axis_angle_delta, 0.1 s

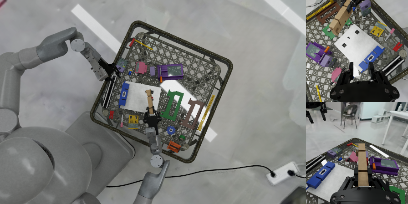R 475 -114 172, 61 79 -12, 79 -59 13, 18. L 456 112 230, 4 -71 -70, -96 16 -22, 32. Camera 414 -191 1491, 7 7 -99, 71 -70 0

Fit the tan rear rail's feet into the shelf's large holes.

right position: 0.2 2.3 1.0; rotation: -0.09 -0.65 0.75 3.7; gripper: 0.0
left position: 0.9 -1.3 0.5; rotation: 0.46 -0.38 -0.80 4.2; gripper: 3.1
